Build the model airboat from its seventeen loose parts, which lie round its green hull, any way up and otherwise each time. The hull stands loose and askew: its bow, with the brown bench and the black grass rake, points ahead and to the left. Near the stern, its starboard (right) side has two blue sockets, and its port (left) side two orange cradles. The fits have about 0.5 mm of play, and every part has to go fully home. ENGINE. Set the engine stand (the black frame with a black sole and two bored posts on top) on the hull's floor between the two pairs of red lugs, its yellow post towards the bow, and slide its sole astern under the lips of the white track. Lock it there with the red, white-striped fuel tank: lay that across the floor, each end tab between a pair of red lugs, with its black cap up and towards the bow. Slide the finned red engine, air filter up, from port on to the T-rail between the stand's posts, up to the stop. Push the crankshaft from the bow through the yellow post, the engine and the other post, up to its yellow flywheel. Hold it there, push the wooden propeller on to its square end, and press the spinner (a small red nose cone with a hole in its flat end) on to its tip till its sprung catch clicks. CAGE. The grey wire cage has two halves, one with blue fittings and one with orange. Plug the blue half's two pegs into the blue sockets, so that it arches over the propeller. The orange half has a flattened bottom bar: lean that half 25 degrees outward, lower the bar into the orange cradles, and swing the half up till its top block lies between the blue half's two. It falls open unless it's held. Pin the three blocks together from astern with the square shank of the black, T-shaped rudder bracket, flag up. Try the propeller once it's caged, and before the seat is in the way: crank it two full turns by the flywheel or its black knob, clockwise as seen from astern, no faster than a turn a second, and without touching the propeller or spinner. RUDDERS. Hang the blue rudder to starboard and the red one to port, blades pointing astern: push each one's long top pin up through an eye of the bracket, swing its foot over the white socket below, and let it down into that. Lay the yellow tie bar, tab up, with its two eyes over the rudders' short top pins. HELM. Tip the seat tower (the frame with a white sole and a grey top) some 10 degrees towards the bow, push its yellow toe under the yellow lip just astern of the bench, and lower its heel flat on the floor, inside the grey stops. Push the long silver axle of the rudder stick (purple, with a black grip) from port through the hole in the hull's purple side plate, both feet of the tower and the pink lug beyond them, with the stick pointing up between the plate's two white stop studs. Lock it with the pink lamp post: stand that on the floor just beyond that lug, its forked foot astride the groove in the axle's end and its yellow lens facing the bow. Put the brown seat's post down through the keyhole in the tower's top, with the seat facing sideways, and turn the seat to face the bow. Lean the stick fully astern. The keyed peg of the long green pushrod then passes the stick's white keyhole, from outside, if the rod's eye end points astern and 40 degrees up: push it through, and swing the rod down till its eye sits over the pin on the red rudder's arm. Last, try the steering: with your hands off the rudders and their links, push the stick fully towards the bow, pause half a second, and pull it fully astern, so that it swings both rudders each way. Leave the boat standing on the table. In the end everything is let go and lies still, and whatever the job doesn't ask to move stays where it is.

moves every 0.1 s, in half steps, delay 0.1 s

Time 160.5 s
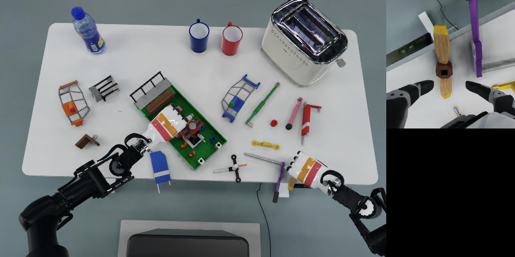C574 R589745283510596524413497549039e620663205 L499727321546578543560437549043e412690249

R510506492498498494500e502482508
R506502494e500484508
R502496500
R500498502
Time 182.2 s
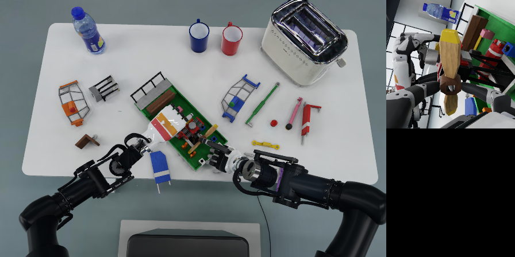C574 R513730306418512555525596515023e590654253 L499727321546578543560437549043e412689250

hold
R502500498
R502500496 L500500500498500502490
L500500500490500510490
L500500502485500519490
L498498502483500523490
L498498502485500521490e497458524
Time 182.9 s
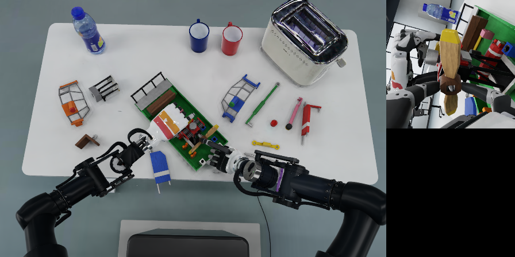C574 R513730306418512556525596515023e590653253 L499727321538586535566448555043e411686251

L498498502493500512490e499472518
Re494492504 L496496504
Re494492504 L496500502
L496500502
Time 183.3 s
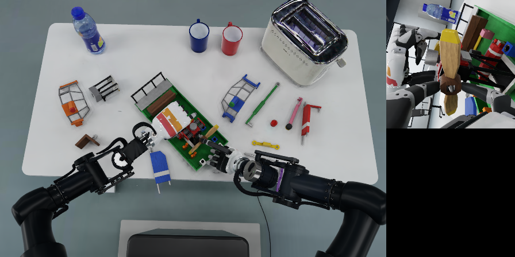C574 R513730306418512555525596515023e590653254 L500727321534589532568454556043e411682254

L496500502
L496500502
L496500502
L496500502
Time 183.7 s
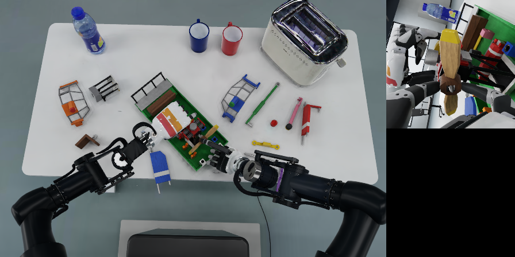C574 R513730306418512555525596515023e589653254 L500727321533589532568454556043e411682254

R498500502 L496500502
R496500504
R494500506
R494500506
R494500506
R494500508
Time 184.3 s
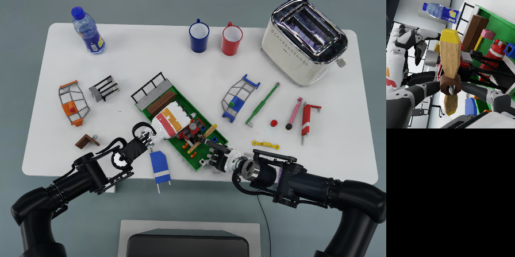C574 R512730307418512555525596515023e588653254 L499727321533589532568454557043e411682254

R500500500
R500500500
hold
hold
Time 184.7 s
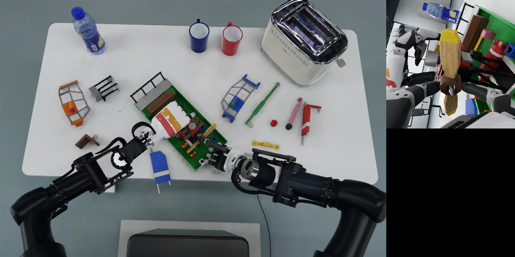C574 R512730307418512555525596515023e588653254 L499727322533589532568454557043e411682254

hold
R498500502
R496500504
R496500506
R494500506
R500500500 L504500498
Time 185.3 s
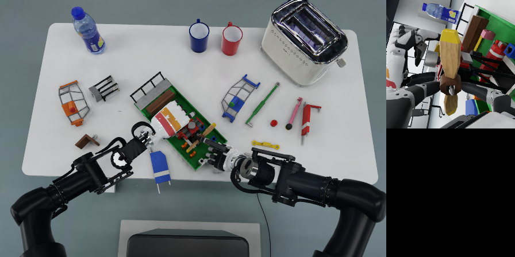C574 R511730308418512555525596515023e587653255 L498727322533589532568454557043e411682254

R500500500 L506500496
L506500496
L504500498
L504500498
R500500500504500496490 L504500498
R500500500508500492490 L504500498
R498500500510500490490 L504500496
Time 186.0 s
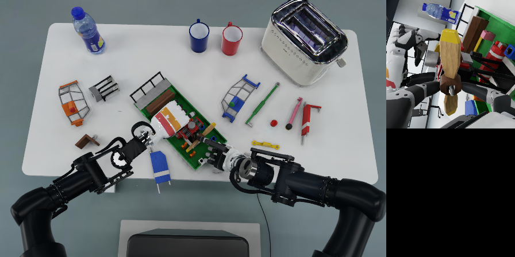C574 R511730308418513556526595517023e587653255 L498727322533589532568454557043e411682254

R498500500509500488490 L504500496
R498500500506500492490 L504500496
R500500500e492490504 L504500496
R500500498 L504500496
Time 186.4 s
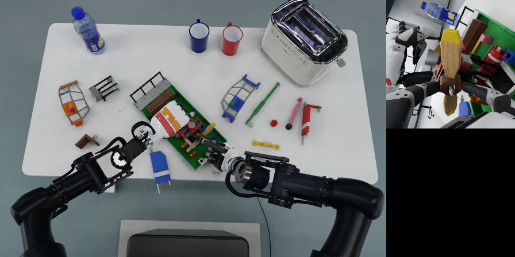C574 R511730308419515557532592521023e585653256 L498727322533589532568454557043e411682254

R502500498 L504500496
L504500496
L504500498
R500500500 L504500498
L504500498
hold
hold
hold
L504500498
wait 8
R500500500492500508490
R500500500485500519490
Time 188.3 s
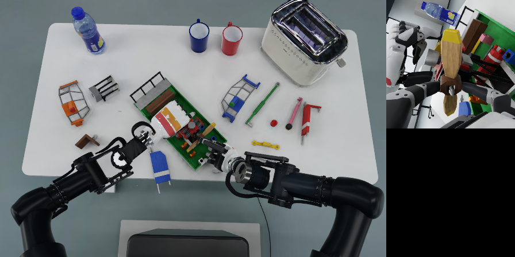C574 R511730308419515557531593520023e585652256 L499727322533589532568454557043e411682254

R500500500483500519490
R500500502487500515490
R500500502490500510490
R498500504494500506490
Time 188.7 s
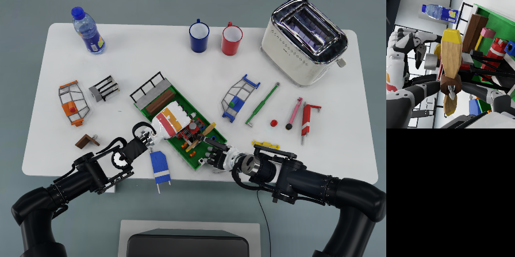C574 R511730308417512555521597511023e587652255 L499727321533589532569454557043e411682254

R496500504
R496500502
R498500502
hold
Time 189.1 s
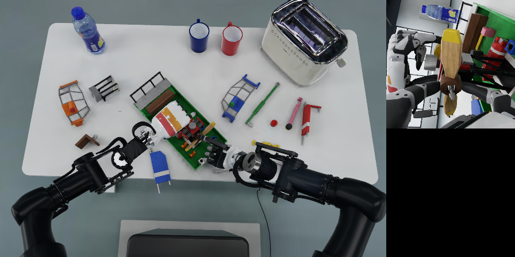C574 R511730308417511555519598509023e587652255 L499727322533589532568454557043e411682254

R500500500
R500500498
hold
hold
R500500500
R498500500
R500500500
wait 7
R500500500500500500524
R500500500500500500524
R500500500500500500518
R500500500500500500505
hold
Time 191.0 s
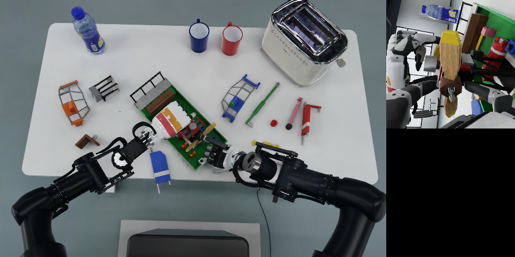C574 R511730308417511555519598509034e588652255 L499727321533589532568454557043e411682254

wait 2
R514500491
R527500483
R537500478502498498500
R539498480506496498500
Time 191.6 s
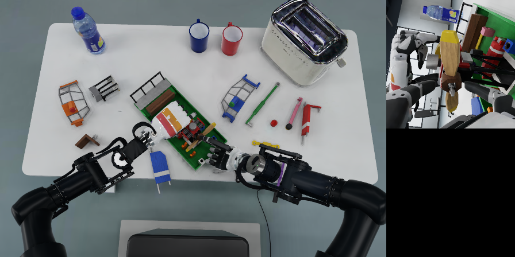C574 R514729307417510555518598509035e590651253 L499727321533589532568454557043e411682254

R538486492518490497500
R534478505528484495500
R532474509532480493496
R530472509532480493500
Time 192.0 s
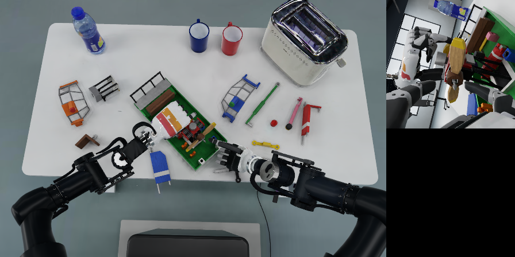C574 R521725306411504546519594529035e596649249 L499727321533589532568454557043e411682254

R530472511532482493500
R530474511532480493500e525498479
R530476511530480493500e523500479
R533480513528482493500
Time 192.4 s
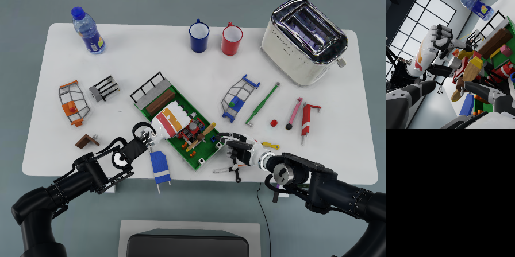C574 R526719308405500532517583552035e599647246 L499727321533589532568454557043e411682254

R532482511530482491500
R535486513530480489500
R533490513529480487500
R533492515529480485500
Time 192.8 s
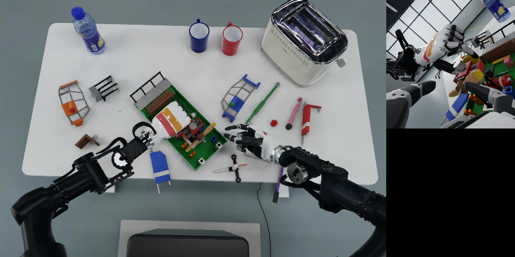C574 R531716310402501519514571569035e601647244 L499727321533589532568454557043e411682254

R533496513527480483500
R533500515525480481500
R531504515525480481500
R531506513525480479500
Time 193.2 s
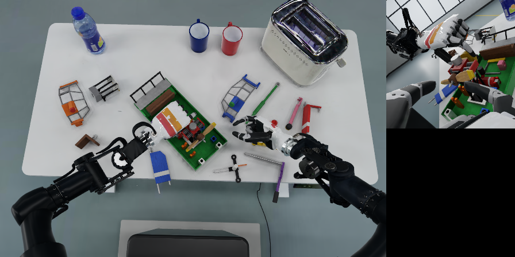C574 R538716313401512503509552585035e601647244 L499727321533589532568454557043e411682254

R531508513523482477500
R531508513523482477500
R529506513523480477500e500504500
R529508513521482475500e500502500
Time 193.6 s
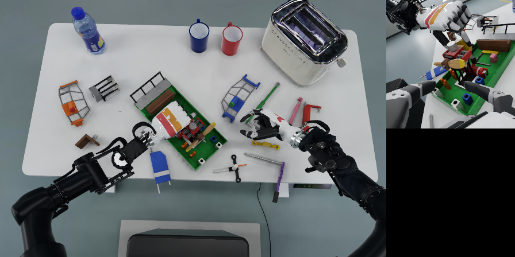C574 R544717315405530492503536593035e600647245 L499727321533589532568454557043e411682254

R529508513521484473500
R529506513521484471500
R529504513519486469500
R529506513517486469500
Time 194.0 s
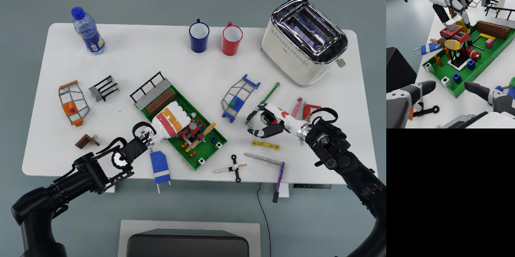C574 R549719317414550487498522597035e600645245 L499727321533589532568454557043e411682254

R527506513517486467500
R527506513517488467500
R527506513515490465500
R526510511513490465500
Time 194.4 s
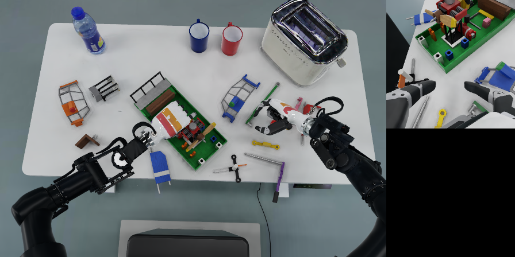C574 R554720319427568487494513599035e598642246 L499727321533589532568454557043e411682254

R525512511513490465500
R524516509513490465500
R522520509510492464500e492492504
R522524509510494464500e490494506
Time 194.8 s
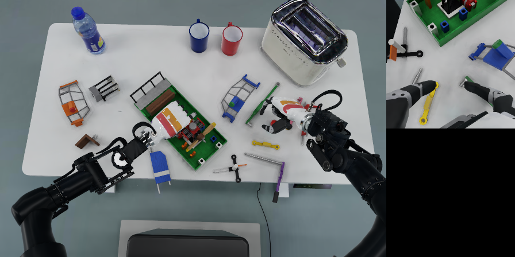C574 R560724322448585489490506599035e596639247 L499727321533589532568454557043e411682254

R520526509511496466500
R522532507508496464500
R522534507506498462500
R520538507506498462500
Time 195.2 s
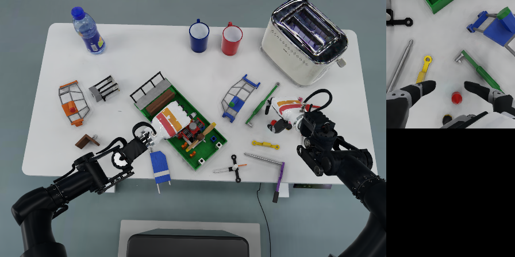C574 R566730324476597495489502599035e591639250 L499727321533589532568454557043e411682254

R520540507506498462500
R520542507506500462500
R518542505507500466500
R514536503505498472500e475526517
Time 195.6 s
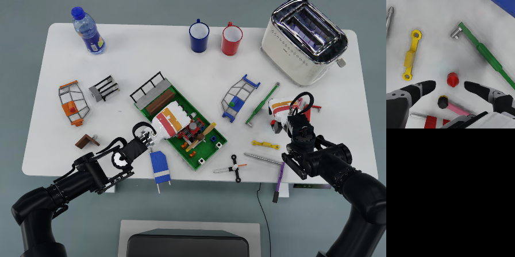C574 R570737326499600500490500599035e585640255 L499727321533589532568454557043e411682254

R514530503503500476500e481524513
R508518502501500488500
R506514500502498490500
R510512504501500488500
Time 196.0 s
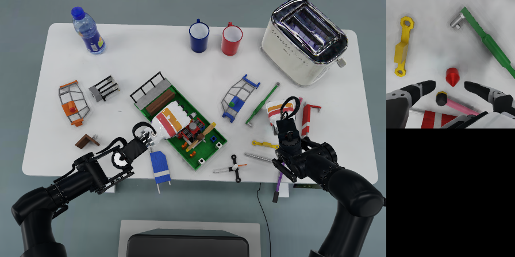C574 R572742327513599502489499599035e580644257 L499727321533589532568454557043e411682254

R508516502501500486500
R508514502501500488500
R508514502501500488500
R508514504503500488500
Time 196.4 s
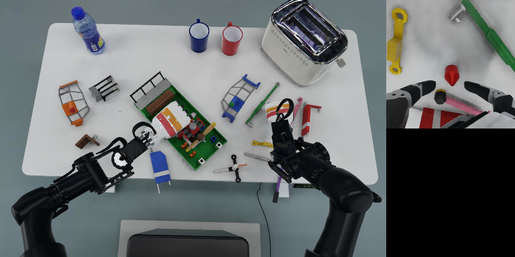C574 R574745327522598503490499599035e578647259 L499727321533589532568454557043e411682254

R506512502502500492500
R504506500
Re488496503
Re488496503
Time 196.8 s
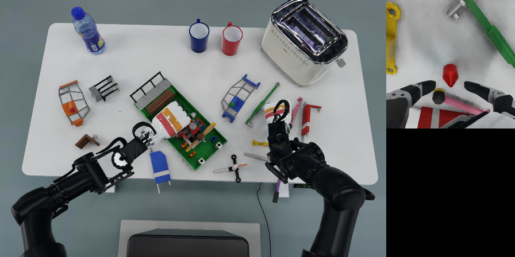C574 R575747327526597504490498599035e576648260 L499727321533589532568454557043e411682254

hold
hold
hold
hold
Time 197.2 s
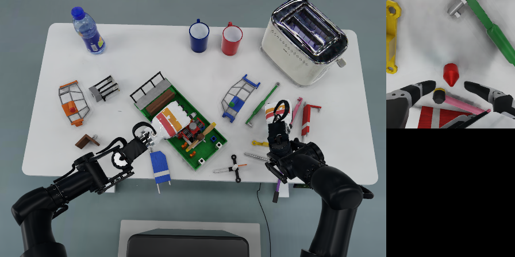C574 R575746328526596504490498599035e574649260 L499727321533589532568454557043e411682254

R504514500
R506530502
R508538498
R508536498
R506522500
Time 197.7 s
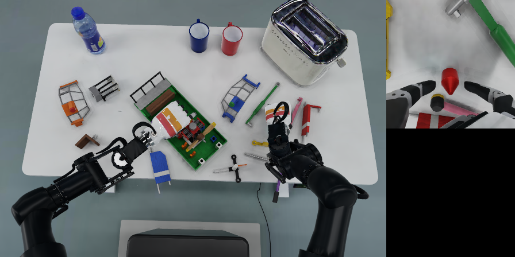C574 R576752328526596505490498599035e574653260 L499727321533589532568454557043e411682254

R504514498
R502508500
R502506498
R502504498500498500467
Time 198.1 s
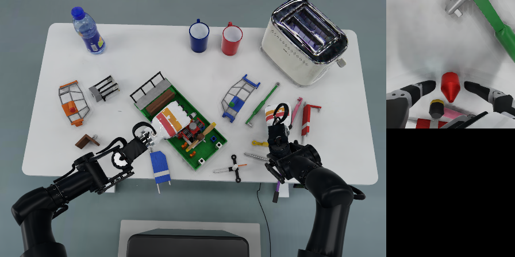C574 R577754328526596505490498599035e574655260 L499727321533589532568454557043e411682254

R500502498500498500467
R502502498500500498485e490500502
R502502498500500498485
R500502498500500500485
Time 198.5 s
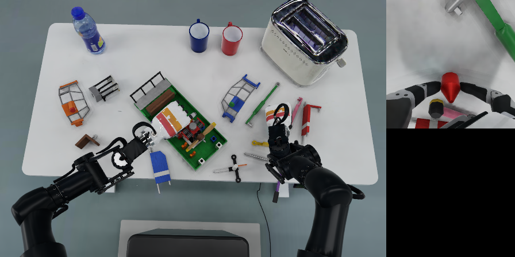C574 R577754328527596505489498599021e574654260 L499727321533589532568454557043e411682254

R498488500
R500476498
R500456502
R502446504
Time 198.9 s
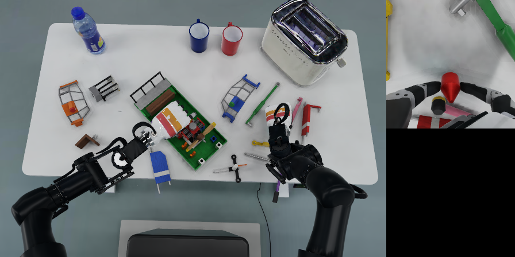C574 R576751327526596504489498599021e574652260 L499727321533589532568454557043e411682254

R502462506
R504484504
R504498500
R504498500
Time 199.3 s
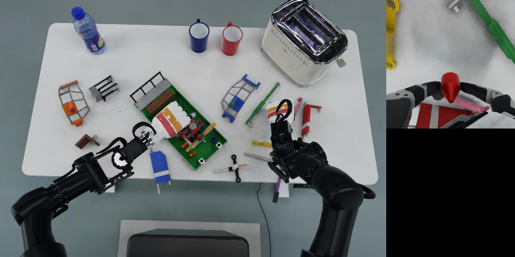C574 R576746328526597505489498599021e574647260 L499727321533589532568454557043e411682254

R504498502
R504498502
hold
hold
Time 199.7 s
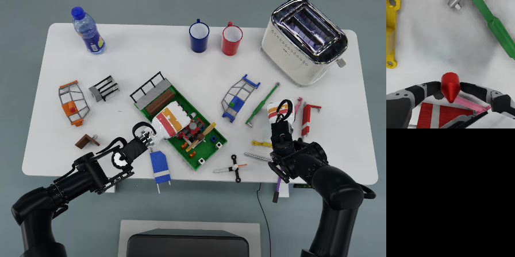C574 R577746328526596505489498599021e575646260 L499727321533589532568454557043e411682254

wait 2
R492476496496508508490
R482454493493516514490
R472460493491522520490
R470480489489524525490
